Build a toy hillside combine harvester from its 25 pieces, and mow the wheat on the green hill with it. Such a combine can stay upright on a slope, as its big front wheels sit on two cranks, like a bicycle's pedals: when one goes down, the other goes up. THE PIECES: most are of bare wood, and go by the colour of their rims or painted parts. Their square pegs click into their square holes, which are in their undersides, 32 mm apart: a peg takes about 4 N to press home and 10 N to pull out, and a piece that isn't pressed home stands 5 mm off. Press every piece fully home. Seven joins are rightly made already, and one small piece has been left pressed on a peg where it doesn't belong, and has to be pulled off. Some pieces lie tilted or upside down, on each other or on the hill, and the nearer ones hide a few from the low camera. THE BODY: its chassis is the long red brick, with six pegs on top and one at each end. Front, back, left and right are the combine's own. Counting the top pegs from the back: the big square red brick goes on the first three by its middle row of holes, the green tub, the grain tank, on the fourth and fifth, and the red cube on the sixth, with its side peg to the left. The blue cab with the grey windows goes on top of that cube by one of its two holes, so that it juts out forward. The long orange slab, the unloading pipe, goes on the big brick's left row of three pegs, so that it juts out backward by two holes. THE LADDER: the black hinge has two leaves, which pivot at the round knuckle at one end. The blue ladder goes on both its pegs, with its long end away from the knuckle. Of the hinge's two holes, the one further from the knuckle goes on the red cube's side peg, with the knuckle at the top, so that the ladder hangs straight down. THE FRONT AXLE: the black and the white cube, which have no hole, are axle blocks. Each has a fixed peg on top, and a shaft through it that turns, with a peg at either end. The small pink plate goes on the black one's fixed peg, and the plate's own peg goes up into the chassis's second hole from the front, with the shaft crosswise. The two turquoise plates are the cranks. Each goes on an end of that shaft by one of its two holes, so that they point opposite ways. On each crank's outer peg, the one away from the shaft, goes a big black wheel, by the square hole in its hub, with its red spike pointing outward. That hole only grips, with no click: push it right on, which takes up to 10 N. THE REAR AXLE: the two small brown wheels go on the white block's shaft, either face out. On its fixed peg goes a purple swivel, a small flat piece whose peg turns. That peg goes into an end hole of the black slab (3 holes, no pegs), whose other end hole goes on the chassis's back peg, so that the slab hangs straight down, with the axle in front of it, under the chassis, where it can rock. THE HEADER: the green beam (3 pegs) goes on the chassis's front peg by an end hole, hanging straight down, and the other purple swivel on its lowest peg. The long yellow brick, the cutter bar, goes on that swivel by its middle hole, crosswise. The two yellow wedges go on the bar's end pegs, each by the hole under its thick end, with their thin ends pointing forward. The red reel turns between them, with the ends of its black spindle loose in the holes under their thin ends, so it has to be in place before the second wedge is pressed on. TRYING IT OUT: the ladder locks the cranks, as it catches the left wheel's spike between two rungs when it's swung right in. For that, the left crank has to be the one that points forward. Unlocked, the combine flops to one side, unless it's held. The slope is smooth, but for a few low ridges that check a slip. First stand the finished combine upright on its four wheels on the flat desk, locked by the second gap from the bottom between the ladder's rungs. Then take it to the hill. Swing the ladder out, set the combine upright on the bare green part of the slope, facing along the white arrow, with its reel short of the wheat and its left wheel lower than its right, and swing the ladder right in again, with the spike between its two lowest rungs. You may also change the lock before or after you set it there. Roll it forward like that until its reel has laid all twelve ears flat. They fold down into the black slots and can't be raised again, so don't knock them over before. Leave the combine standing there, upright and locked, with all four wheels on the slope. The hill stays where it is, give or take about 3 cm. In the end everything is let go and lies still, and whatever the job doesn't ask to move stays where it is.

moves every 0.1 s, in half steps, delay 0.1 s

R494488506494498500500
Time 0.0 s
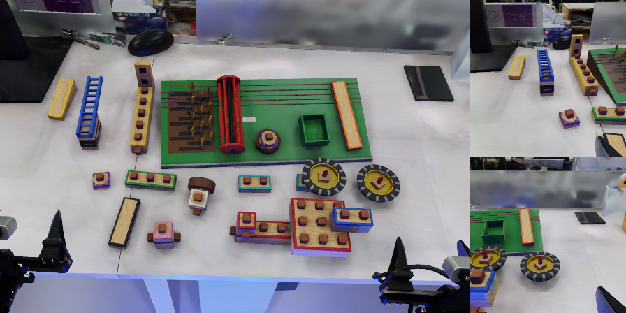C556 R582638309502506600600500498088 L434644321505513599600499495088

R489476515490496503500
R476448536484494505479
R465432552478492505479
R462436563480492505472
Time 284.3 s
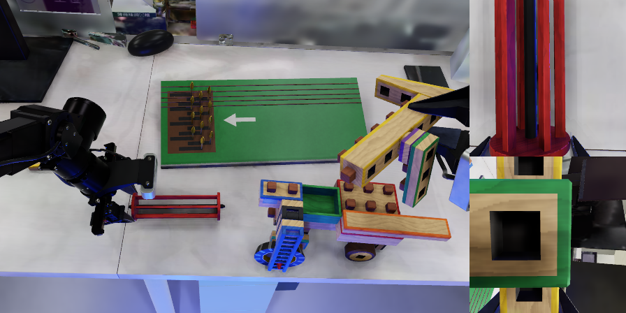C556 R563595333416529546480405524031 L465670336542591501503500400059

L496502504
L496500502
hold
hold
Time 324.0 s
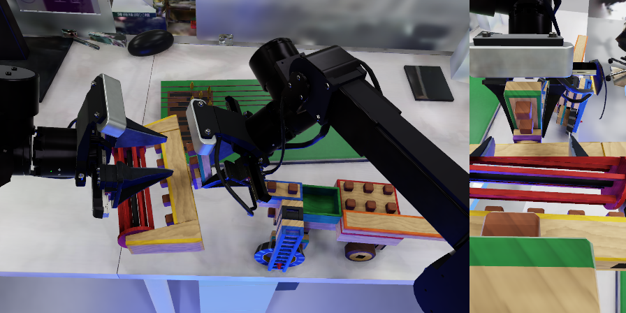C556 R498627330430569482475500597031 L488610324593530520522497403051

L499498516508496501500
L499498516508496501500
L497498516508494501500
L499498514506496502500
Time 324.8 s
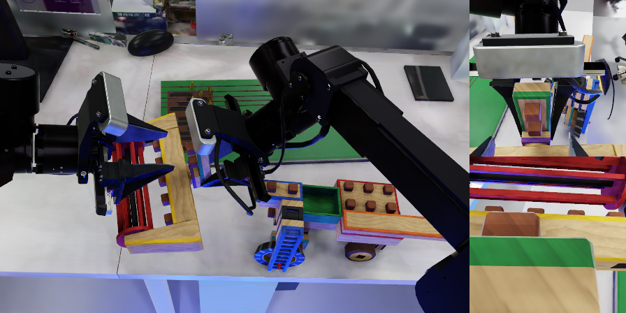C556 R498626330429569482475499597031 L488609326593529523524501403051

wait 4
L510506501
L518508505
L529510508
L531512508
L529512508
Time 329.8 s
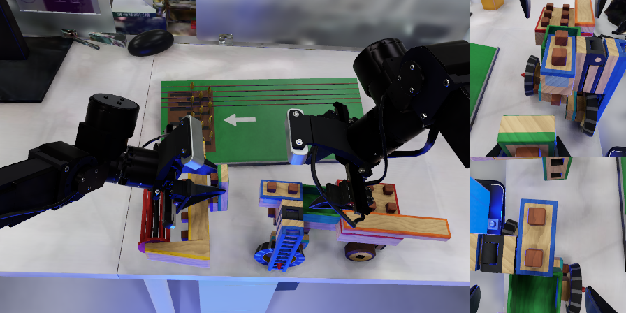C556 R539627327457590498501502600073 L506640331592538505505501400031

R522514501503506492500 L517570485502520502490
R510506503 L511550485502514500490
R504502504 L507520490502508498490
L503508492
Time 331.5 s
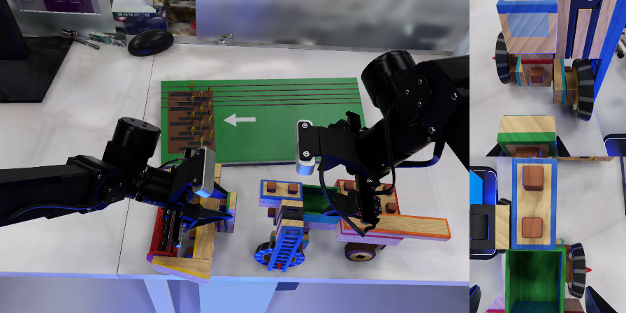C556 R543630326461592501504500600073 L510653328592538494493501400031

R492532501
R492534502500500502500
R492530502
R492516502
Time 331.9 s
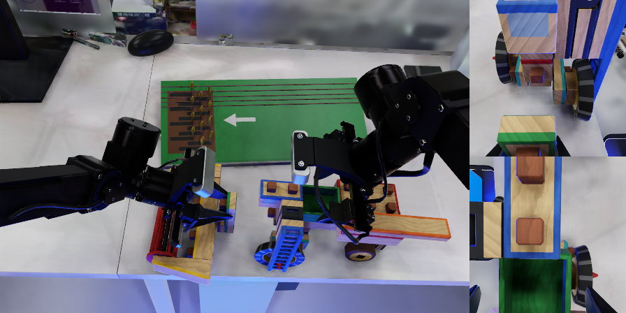C556 R542636326462592501505501600073 L510653328592538494493501400031

R492512502
R492512501
R492516501
R492514501
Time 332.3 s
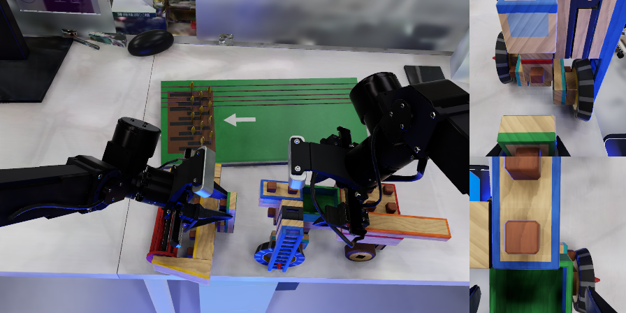C556 R542639327461592501505501600073 L510653328592538494493501400031

R494510500
R494510500
R494512498
R494510498
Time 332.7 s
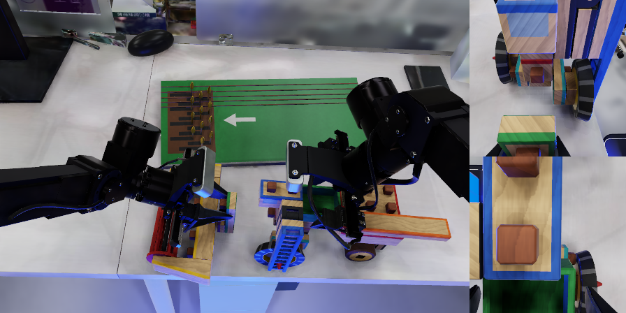C556 R541642327461592501505500600073 L510653328592538494493501400031

R496504500
R496500500
R496500500498500502460
R496500500498500502460
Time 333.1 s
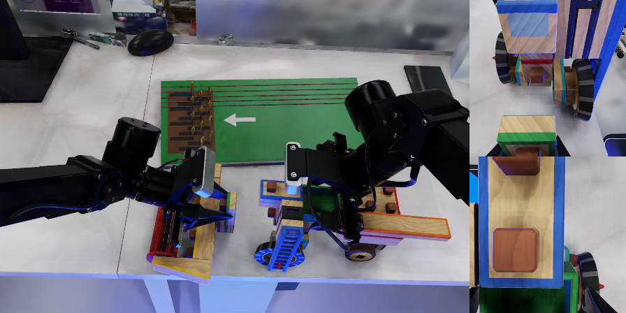C556 R541643327461592501505500600066 L510653328592538494493501400031

R496498498498500502460
R496498498500500502460
R496500500498500502460
R496500500498500502460
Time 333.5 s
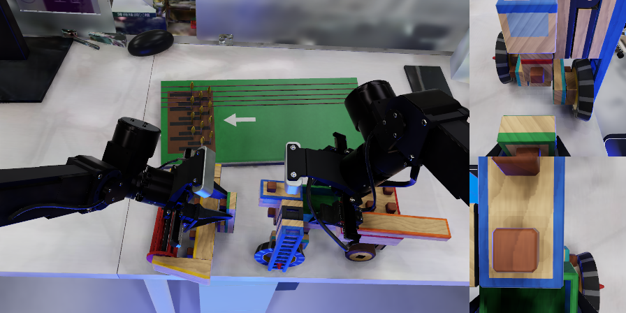C556 R541643327461592501505501600052 L510653328592538494493501400031

hold
hold
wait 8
L514502499
L526504498
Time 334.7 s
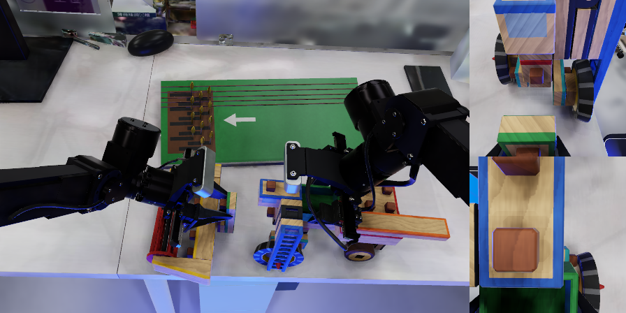C556 R541643327461592501505501600052 L510653328592538494493501400031

L534506502500500502490
L531506508
L525502510
L521502511
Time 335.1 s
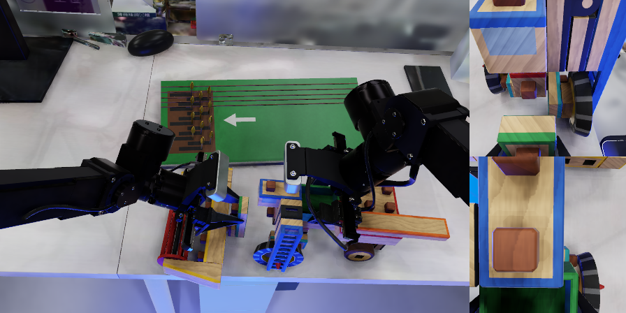C556 R540643327461592501505501600052 L515654326592538492491501400031

L519502511
L515502511
L515502511
L517500511
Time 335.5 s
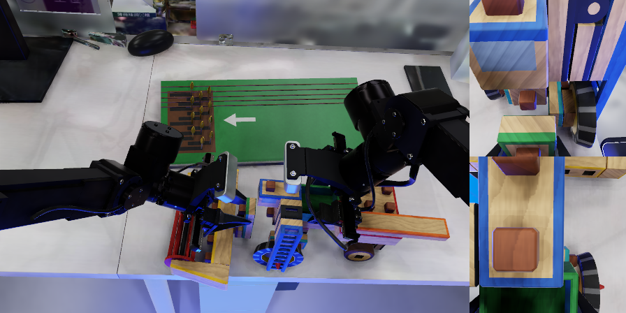C556 R540643327460592501505501600052 L518654326592539492491500400031

L517500511
L511500509
L505500512
L503500512
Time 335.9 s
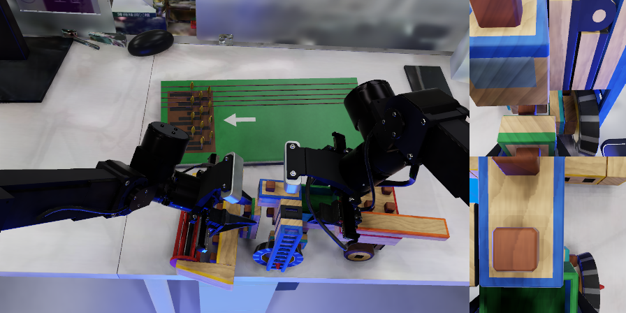C556 R540643327460592501505501600052 L520654326592539492491500400031

L503500512
L503500512
L503500510
L502500508
L502500504
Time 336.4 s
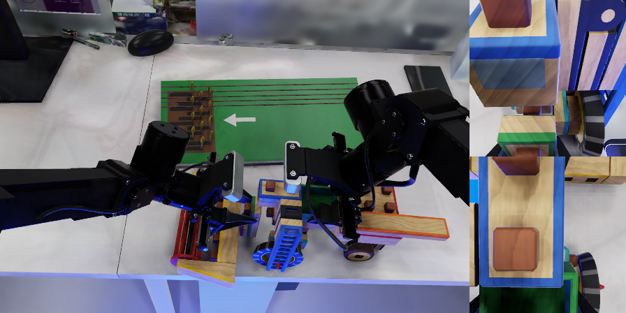C556 R540643327460592501505501600052 L520654327592539493492501400031

hold
hold
hold
L502506500
L504512500498500500490
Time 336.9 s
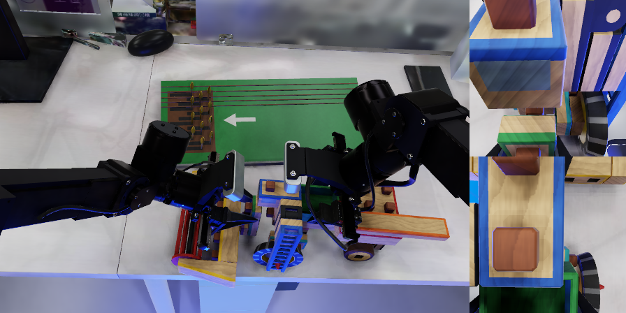C556 R540643327460592501505501600052 L520654328592539494493501400031

L504512500
L506508498
L508506498
L506504498
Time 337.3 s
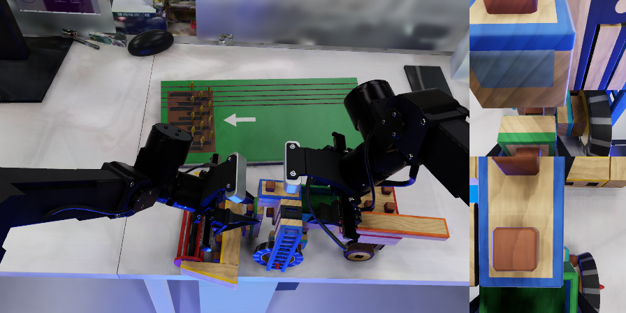C556 R540643327460592501505501600052 L521656328592539494493501400031

L502504500
hold
L502502500
L506502500
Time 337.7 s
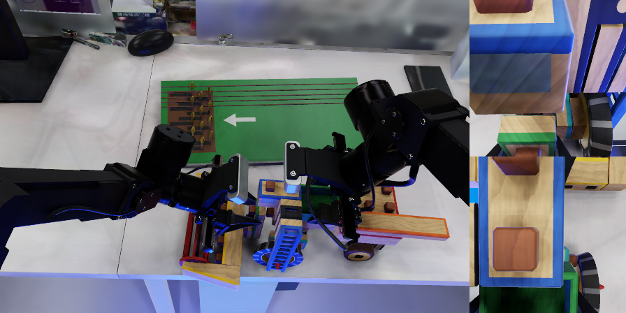C556 R540643327460592501505501600052 L522656327592539494493501400031

L510502499
L508500499
L508500499
L504500502
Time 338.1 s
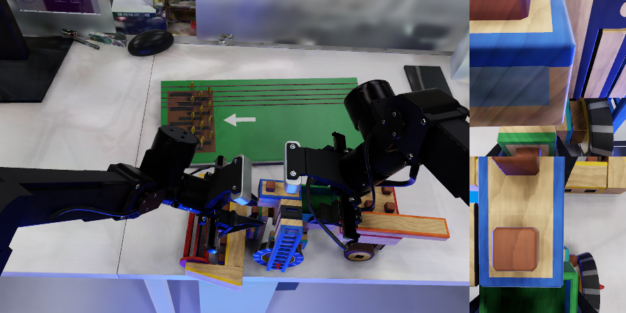C556 R540643327460592501505501600052 L523656327592539493493500400031

hold
hold
hold
hold
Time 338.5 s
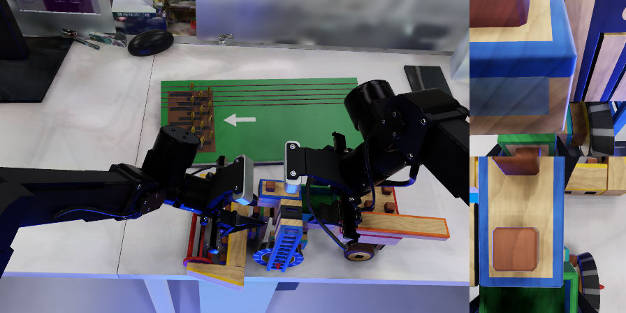C556 R540643327460592501505501600052 L524656327592539493493500400031

hold
hold
hold
R496498498500498502490 L512500497
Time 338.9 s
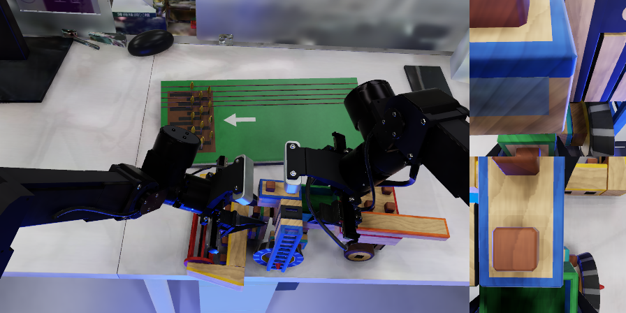C556 R540643327460592501505501600052 L524656327592539493493500400031

R492496499 L522498497
R478492497501496508490 L522498493500502500490
R466490496501494514490 L519496489
R462490494501492516490 L515496487502504498490
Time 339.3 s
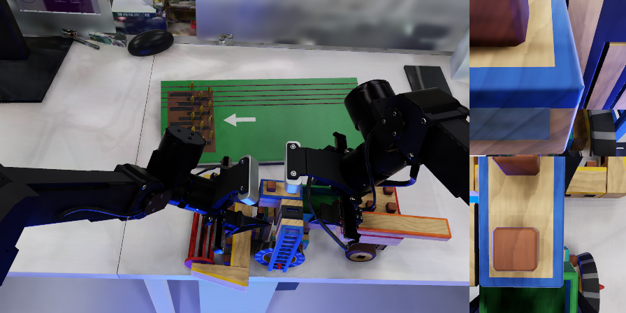C556 R541643327461592501505501600052 L526657327592540493493500400031

R464490496501492516490 L511496487
R464490496501492516490 L511496487
R464490496501492516490 L513496489
R464488496501492516490 L513496489
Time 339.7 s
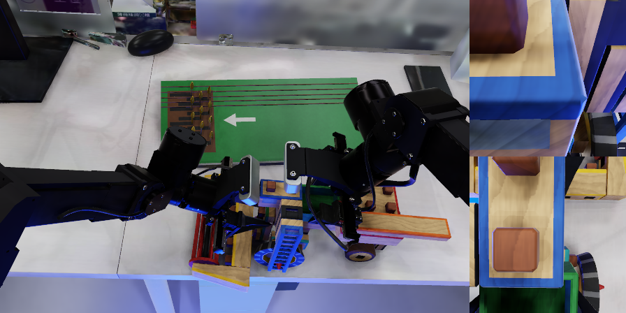C556 R541643327461592501505501600052 L526657327592540493493500400031

R472492496501494512490 L507496492
R478494497501496510490 L506498494
R484494499501496508490 L502498496500502500490
R488496499500498506490 L500498498
R494498498500498504490 L498500500
R498500500500498502490 L494500502500500500490
L496500500
hold
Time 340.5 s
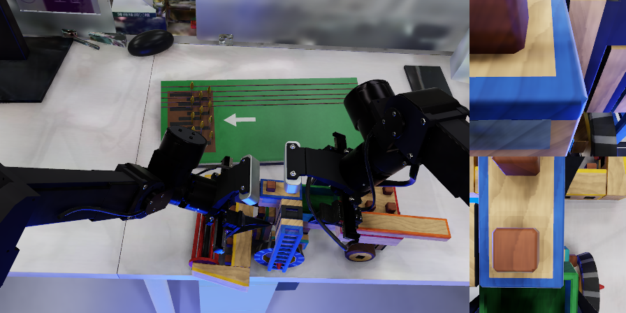C556 R541643327461592501506501600052 L526657327591540493493500400031

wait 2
R498500500500500502514 L498500500500500500514
R498500500500500502514 L498500500500500500514
R498500500500500500512 L486496501500500500512
R508504505504500494500 L478492497
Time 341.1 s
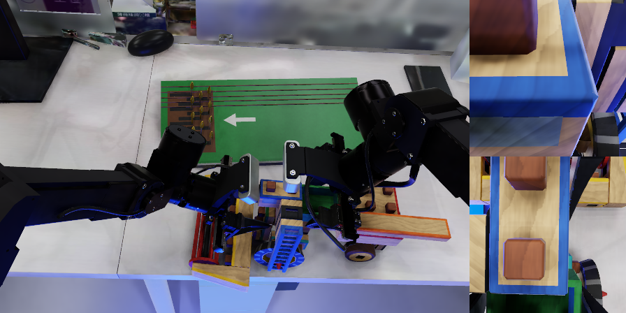C556 R539642326458591499505503600063 L525656328592539494493500400043

R510504505504500494500 L456484495
R508504505504502494500 L439482492496500504500
R506502504 L426480475489492513500
R504500504 L425482455481484523500
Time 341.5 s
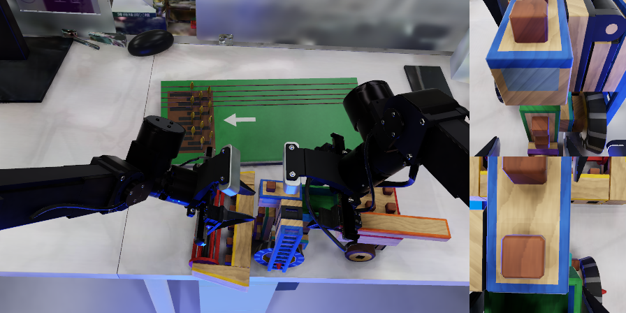C556 R540643326460592500504502600064 L517651328592540496495501400043

L426494435472472536500
L427508424467462546500
L446532431465454554500
L465550446465452556500
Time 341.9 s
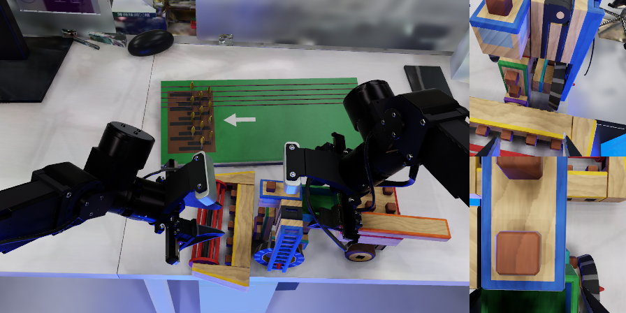C556 R540642327461592501505501600064 L504646317582557505513490401043

L482562465469444556500
L490560475475438554500
L495542484489432547500
L491534487497428546500
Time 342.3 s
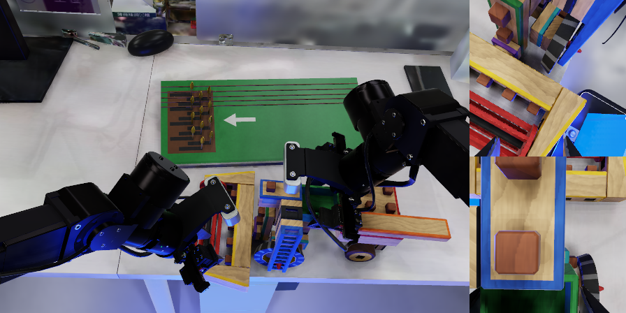C556 R540642327461592501505501600064 L503654310556581517547486413043

L487516487512426537500
L485502487524428531500
L489478487537432518500
L491460489549434509500
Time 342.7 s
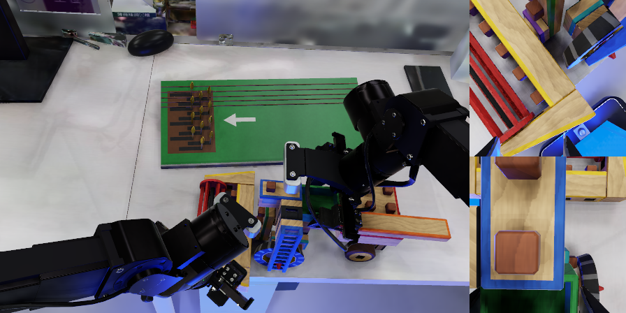C556 R540642327461592501505501600064 L505655306528586542579505438043

L501442486556442494500
L507432486561450486500
L532436496561460478500
L553442507560466474500
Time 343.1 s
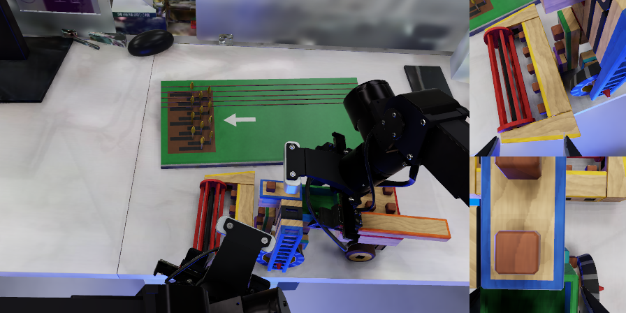C556 R540642327461592501505501600064 L510645302514566574594515469043

L577460517557470474500
L592470522555474475500
L571482520543480479500
L547486513533484486500
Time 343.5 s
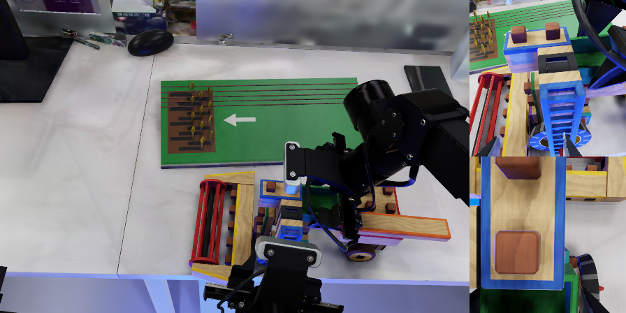C556 R540642327461592501505501600064 L526640305510538592599505487043

L518486507522490493500
L502492502512494499500
L494492500508498503500
L492494499508498505500
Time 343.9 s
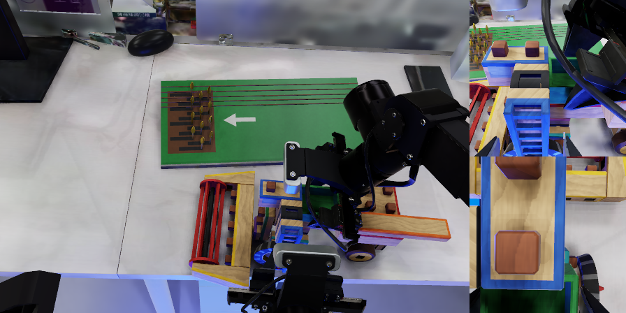C556 R540642327461592501505501600064 L532639307508529595600498492043

L490496499508498507500
L490494499506496508500
L492498501504498506500
L496500500
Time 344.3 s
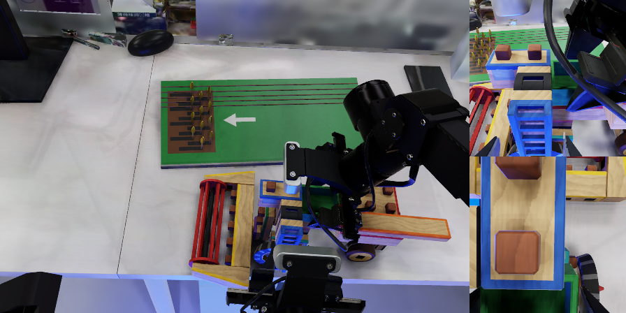C556 R540642327461592501505501600064 L531638307507527596600500493043

hold
hold
hold
hold
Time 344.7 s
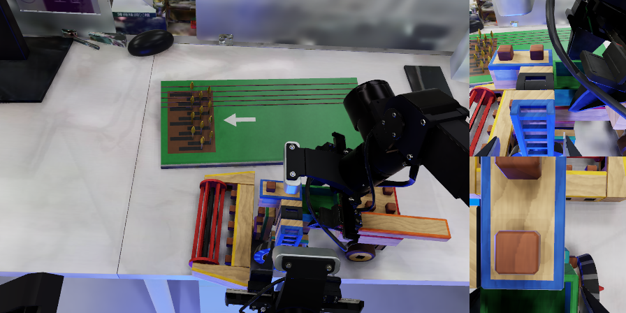C556 R540642327461592501505501600064 L530638307507526596600501493043

L500506504
L501514510
L501524518
L503526522502500500500
L505526520
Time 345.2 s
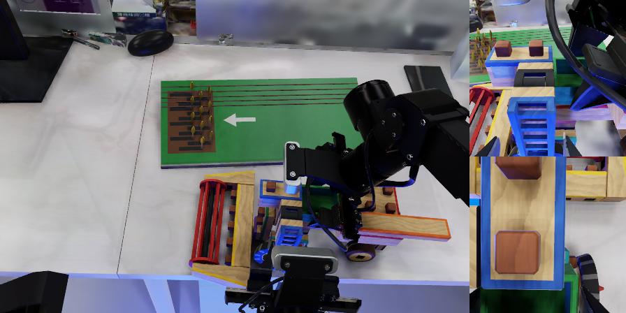C556 R540642327461592501505501600064 L530641308507525596600501493043

L505518512
L504516508
L505516510
L503520512
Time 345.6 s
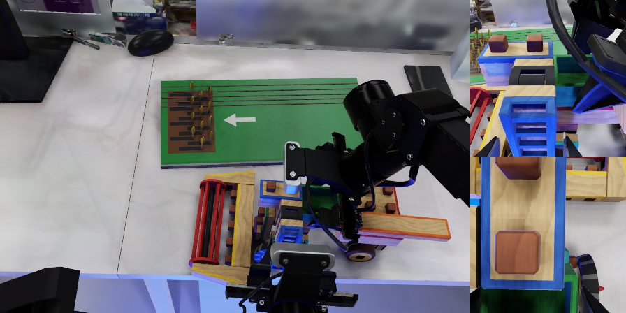C556 R540642327461592501505501600064 L531643310507524597600501493043

L503520512
L504516506
L504516506
L504516508
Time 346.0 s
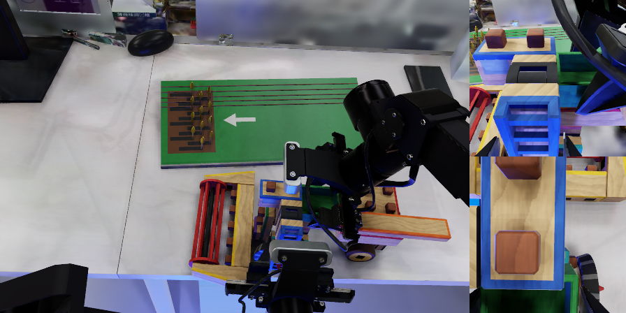C556 R540642327461592501505501600064 L531645312506524597600501494043

L504516506
L504510504
R500500500500500500460 L504508502498502498460
R500500500500500500460 L504508500498502498460
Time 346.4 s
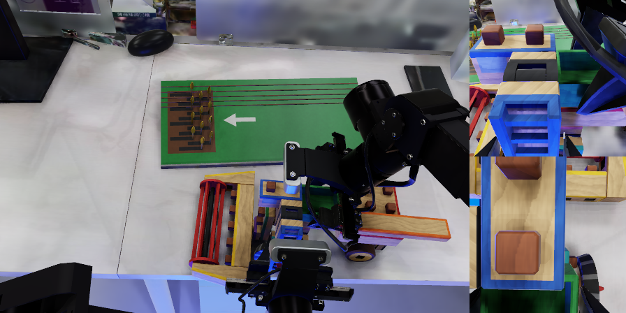C556 R540642327461592501505501600058 L531646313506524597600501494037

R500500500500500500460 L502508500498502500469
R500500500500500500460 L502508500496502500470
R500500500500500500460 L502508500496502500470
L502508500
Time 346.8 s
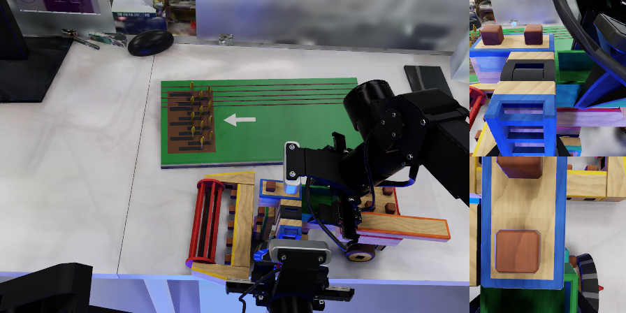C556 R540642327461592501505501600052 L531646313506524597600500494031

L502508500
L502508500
L502506500
L502506498
L502506498
L502506500
L502506500
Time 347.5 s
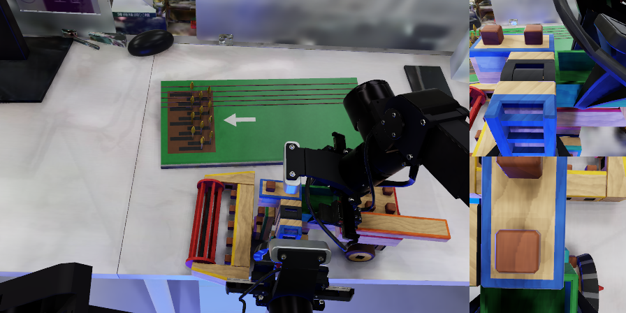C556 R540642327461592501505501600052 L531646313506524597600500494031

L502504496492502502490
L502504494484502501490
L501502488470502502490
L501498484460502503490
